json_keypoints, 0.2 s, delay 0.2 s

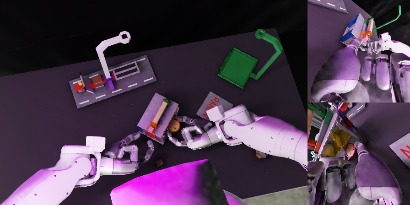R 385 -83 47, 69 69 -22, 70 -71 -2, 44, tips -53 -67 202, -51 -122 201, -28 -77 98, -6 -78 91, 12 -85 82. L 345 28 140, 67 -71 -21, -71 -70 11, 29, tips -47 78 196, -46 115 196, -26 79 99, -6 81 93, 13 87 83. Camera 172 34 1059, 29 -6 -96, -21 -98 0
{"right": {"points": [302.4, -166.2, 72.8, 362.9, -60.7, 47.4, 407.9, -106.3, 46.3], "thumb": [-53.1, -67.1, 201.9], "index": [-50.7, -122.1, 201.2], "middle": [-28.0, -77.2, 98.1], "ring": [-6.4, -77.7, 91.5], "little": [12.3, -84.8, 81.8]}, "left": {"points": [264.1, 113.9, 164.8, 327.1, 11.1, 142.7, 361.9, 45.6, 137.0], "thumb": [-47.2, 77.7, 196.0], "index": [-46.3, 115.0, 195.8], "middle": [-26.2, 79.1, 99.1], "ring": [-6.0, 81.3, 93.4], "little": [12.8, 86.6, 83.1]}}

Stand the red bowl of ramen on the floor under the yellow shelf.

{"right": {"points": [305.8, -168.5, 75.3, 366.1, -65.7, 46.6, 403.0, -99.8, 46.0], "thumb": [-53.3, -66.7, 202.0], "index": [-50.8, -122.2, 201.2]}, "left": {"points": [264.2, 113.7, 165.0, 326.1, 9.9, 143.0, 363.0, 46.4, 137.1], "thumb": [-47.0, 78.2, 195.9], "index": [-46.1, 114.3, 195.5]}}
